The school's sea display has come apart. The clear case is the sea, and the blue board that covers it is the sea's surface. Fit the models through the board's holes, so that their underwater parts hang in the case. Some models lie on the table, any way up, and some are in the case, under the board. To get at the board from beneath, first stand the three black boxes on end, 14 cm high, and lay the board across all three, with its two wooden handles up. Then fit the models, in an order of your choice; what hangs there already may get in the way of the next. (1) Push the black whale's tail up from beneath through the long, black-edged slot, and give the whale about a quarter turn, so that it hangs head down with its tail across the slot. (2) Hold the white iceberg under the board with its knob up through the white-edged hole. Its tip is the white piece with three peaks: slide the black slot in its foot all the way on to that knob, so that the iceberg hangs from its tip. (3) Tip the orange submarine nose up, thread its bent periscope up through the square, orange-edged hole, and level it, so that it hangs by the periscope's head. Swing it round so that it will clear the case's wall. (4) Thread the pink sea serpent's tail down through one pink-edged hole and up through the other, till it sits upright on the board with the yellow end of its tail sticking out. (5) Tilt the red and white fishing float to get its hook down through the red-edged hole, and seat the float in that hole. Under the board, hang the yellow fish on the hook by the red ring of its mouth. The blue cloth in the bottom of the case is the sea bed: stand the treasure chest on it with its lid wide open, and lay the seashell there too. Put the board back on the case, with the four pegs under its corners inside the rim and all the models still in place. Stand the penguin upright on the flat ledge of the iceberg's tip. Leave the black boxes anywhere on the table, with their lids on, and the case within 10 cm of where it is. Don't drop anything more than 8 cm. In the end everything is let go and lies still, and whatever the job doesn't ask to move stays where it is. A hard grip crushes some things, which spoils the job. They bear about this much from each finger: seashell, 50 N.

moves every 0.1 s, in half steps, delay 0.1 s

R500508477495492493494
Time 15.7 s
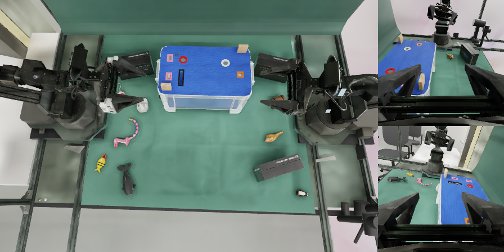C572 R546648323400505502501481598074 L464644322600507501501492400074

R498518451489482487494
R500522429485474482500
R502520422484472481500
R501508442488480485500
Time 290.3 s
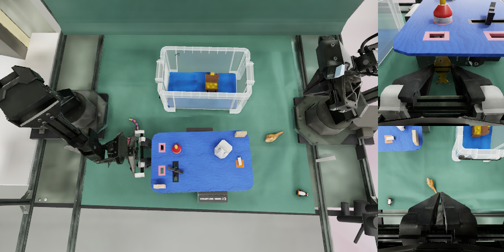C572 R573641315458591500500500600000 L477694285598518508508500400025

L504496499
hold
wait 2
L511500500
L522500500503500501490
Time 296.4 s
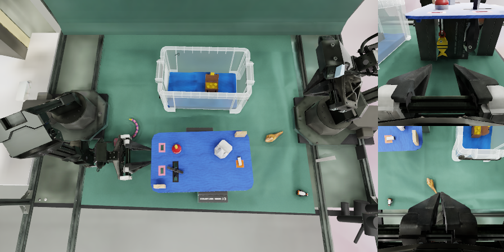C572 R573641315458591500500500600000 L464698283600500509509500400036

hold
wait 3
L492496490495506508490
L481494484487514516490
L468492474483522522494
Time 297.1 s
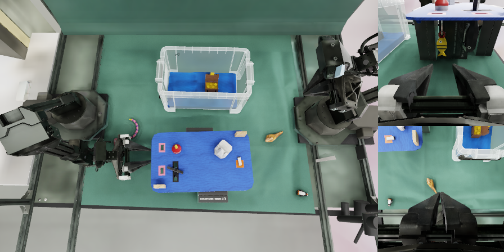C572 R573641315458591500500500600000 L461696282600506504504495400027

L461492472480526525500
L460498468479526528500
L461504470479526529500
L464514467483526532500
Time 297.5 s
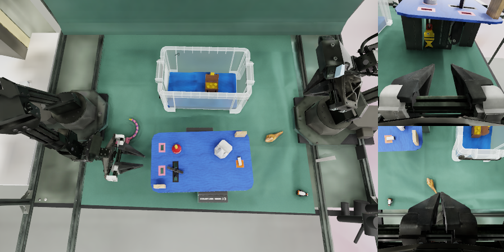C572 R573641315458591500500500600000 L454696277597522487491482402027

L469520465485524534500
L470526462486524535500
L471528460486522535500
L471526460488522535500
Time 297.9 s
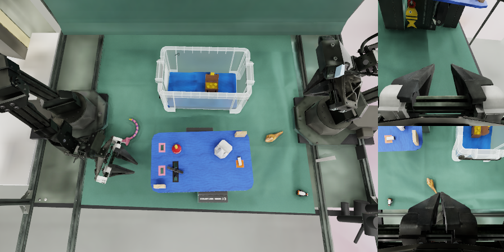C572 R573641315458591500500500600000 L449699271588538472482471406027

L474526461490522536500
L472524461493522537500
L471524464493522537500
L469520465495522536500
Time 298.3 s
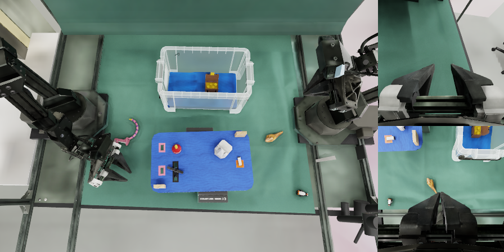C572 R573641315458591500500500600000 L442703264571556456478459411027

L470516467498522535500
L473512474503522535500
L474506478507524536500
L479502491511522534500
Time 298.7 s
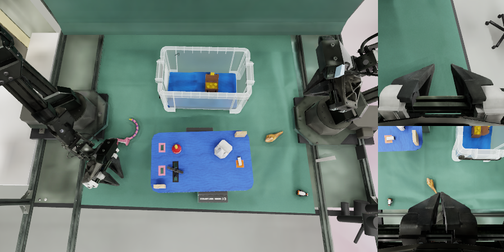C572 R573641315458591500500500600000 L435706262552569450476456413027

L482502503517520532500
L487500522524518529500
L492496535528514528500
L499490552531510524500
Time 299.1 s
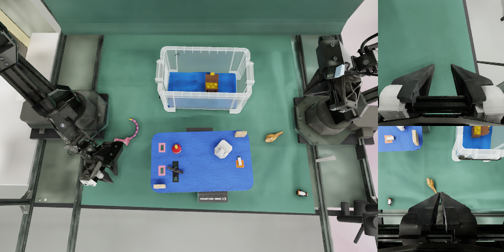C572 R573641315458591500500500600000 L430708266531584456475463410027

L503488563534506521500
L508484572535502519500
L512482575536498516500
L515482554525498510500
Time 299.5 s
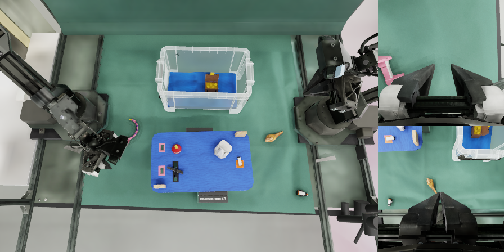C572 R573641315458591500500500600000 L428706280518595475477480405027

L515480550524496506500
L517480549523494504500
L517480549523494504500
L518482536517494504500
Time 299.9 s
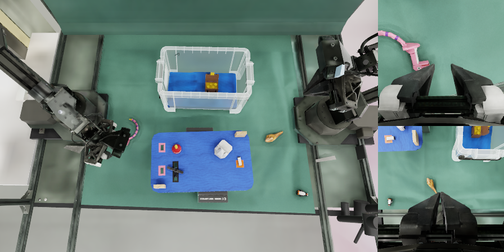C572 R573641315458591500500500600000 L428704290515598489479493402027

L517482528514494503500
L518482523511494502500
L519482521511496500500
L517484517508494499500
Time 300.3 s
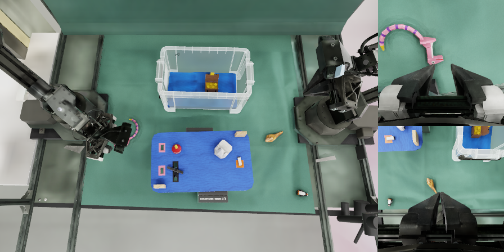C572 R573641315458591500500500600000 L428703295513599497481500402027

L517486515508494499500
L516486513506496500500
L516486513507496502500
L518486512506496500500
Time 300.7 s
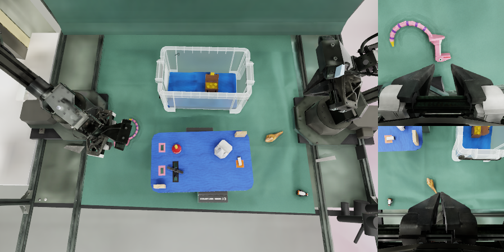C572 R573641315458591500500500600000 L428702298512599502484504401027

L517488506504496500500
L518490502
L516490498
L516492498
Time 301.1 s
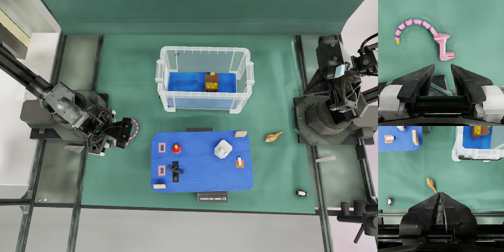C572 R573641315458591500500500600000 L428702299511599503484505401027

L516492496
L518492495
L512494498
L506496500
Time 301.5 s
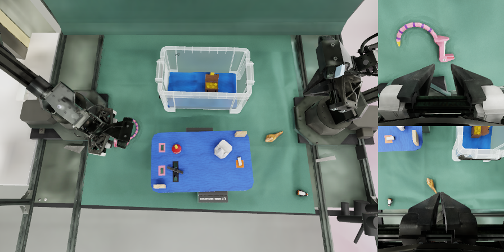C572 R573641315458591500500500600000 L430701299512599504485505401027

hold
hold
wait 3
L504522500499500498500
L507542502500502496500
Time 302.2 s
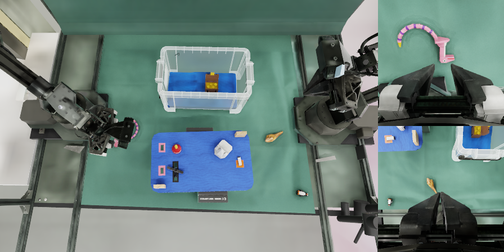C572 R573641315458591500500500600000 L432702298513599503485505401027

L503540503
L497540508
L495542508
L495542508
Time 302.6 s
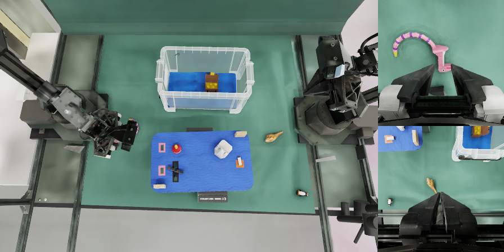C572 R573641315458591500500500600000 L433707298515599503484506402027

L493532509
L491526510
L491526510
L491526510
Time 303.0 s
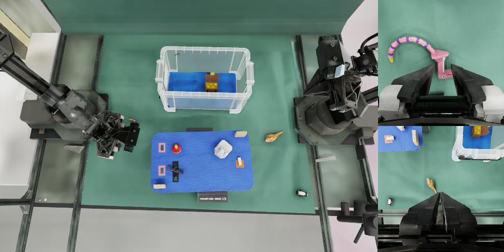C572 R573641315458591500500500600000 L434711298515599503484506402027

L491524510
L491524510
L490524508
L490518508
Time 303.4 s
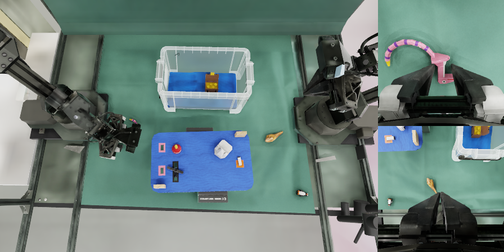C572 R573641315458591500500500600000 L434714298515599503484506402027

L488512509
L487510510
L485508510
L487508510
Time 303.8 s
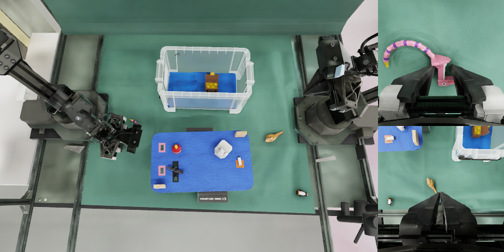C572 R573641315458591500500500600000 L434715298515599503483506402027

L487508510
L490504506
L495502504
hold
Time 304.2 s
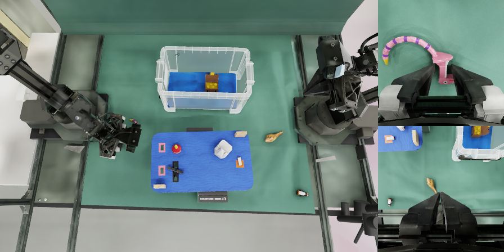C572 R573641315458591500500500600000 L433716299514599504484506401027

hold
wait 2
L499500498499500498474
L499500498499500498474
L500500500500500500488
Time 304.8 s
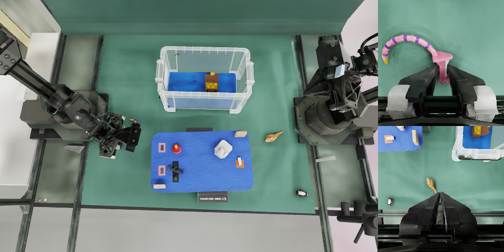C572 R573641315458591500500500600000 L433716299514599504485506401011

L500500500500502500490
L499500498500502500490
L499500498500500500490
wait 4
L502476499
L502454499
L512438482488500492490
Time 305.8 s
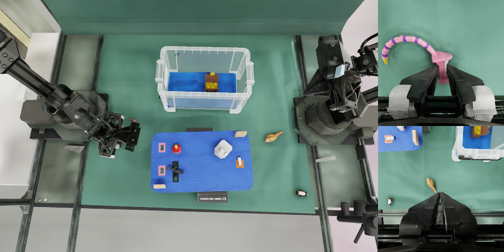C572 R573641315458591500500500600000 L432713300513599504485506401011

L523430465477498485490
L531430454469498480490
L536430450465496475490
L539430451464496473490
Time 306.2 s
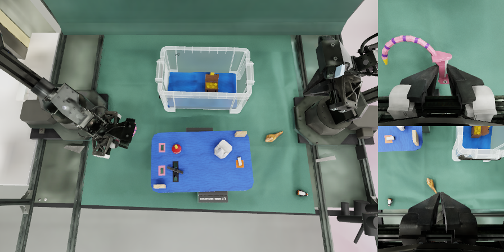C572 R573641315458591500500500600000 L434702294522597489485492401011

L541428452463496471490
L543426456462494469490
L544424457462494469490
L542424458464494469490
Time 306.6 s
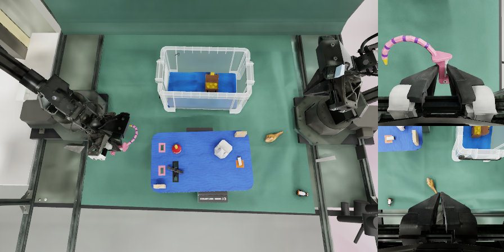C572 R573641315458591500500500600000 L440690285540586467484471406011

L544424457465494471490
L545422457465494471490
L548420453465492471490
L552416452464490469490
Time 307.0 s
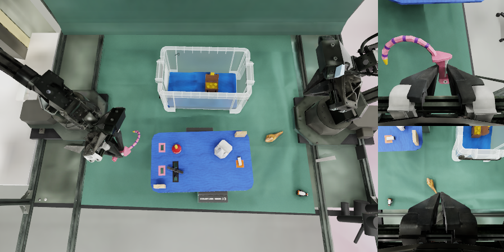C572 R573641315458591500500500600000 L445681279552573455483457411011

L553416449464492469490
L557418452464490469490
L560418455463486471490
L561426459465480475490
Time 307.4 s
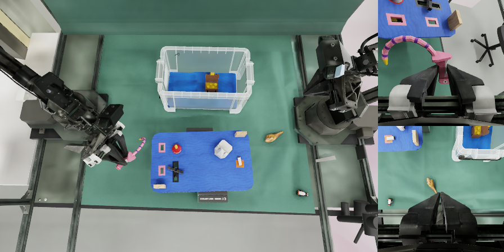C572 R573641315458591500500500600000 L453669272565552445479443420011

L565428462466478474490
L567440468470476473490
L568444471474474471490
L566454477479472474490
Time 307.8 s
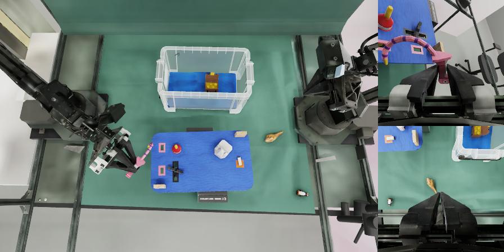C572 R573641315458591500500500600000 L464661267579534449484431429011

L562462483480468476490
L557472491485464478490
L551480499488462479490
L543486505492460479490
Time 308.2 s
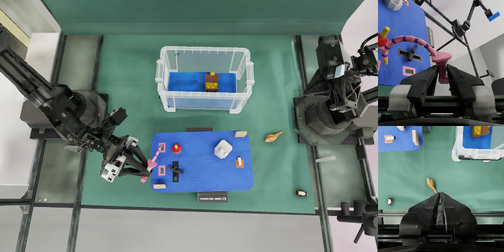C572 R573641315458591500500500600000 L474659266593519467491426433011

L536490510496460478490
L522488507498474484490
L514490508501476487490
L512492508504476488490
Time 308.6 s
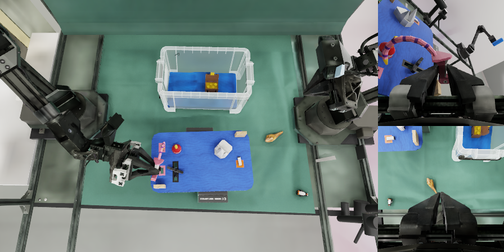C572 R573641315458591500500500600000 L477659268598512483497426433011

L510494509503476486490
L507492502502484489490
L503492503503486490490
L502492506505484490490
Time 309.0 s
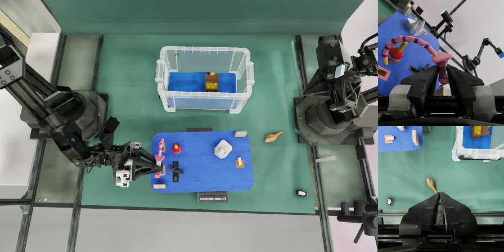C572 R573641315458591500500500600000 L478661270600508495502427432011

L500492506506480489490
L500492504505484490490
L499490498502492493490
L502488495
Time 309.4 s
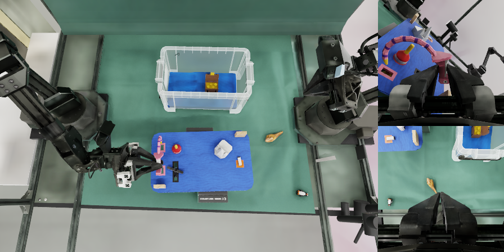C572 R573641315458591500500500600000 L477661272600504504506429430011

L504488494
L503488492
L503488492
L502490495
